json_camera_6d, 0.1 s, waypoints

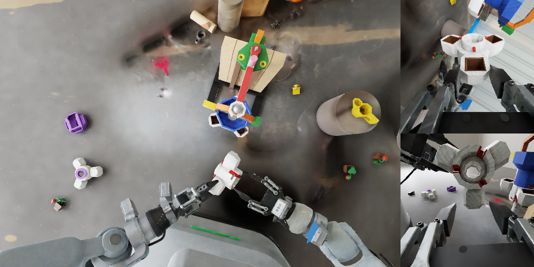R 118 140 686, -83 -50 25, 50 -86 -6, 55. L 39 142 630, 85 -46 25, -7 -58 -81, 40. Camera 967, -5 -7 -100
{"right": {"position": [0.118, 0.140, 0.686], "rotation": [-0.244, -0.076, -0.967, 0.499, -0.865, -0.058], "gripper": 0.055}, "left": {"position": [0.039, 0.142, 0.630], "rotation": [-0.517, -0.672, 0.531, -0.073, -0.583, -0.809], "gripper": 0.040}}

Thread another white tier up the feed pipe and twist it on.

{"right": {"position": [0.127, 0.144, 0.684], "rotation": [-0.251, -0.073, -0.965, 0.496, -0.866, -0.064], "gripper": 0.056}, "left": {"position": [0.039, 0.143, 0.630], "rotation": [-0.519, -0.674, 0.526, -0.072, -0.578, -0.813], "gripper": 0.001}}
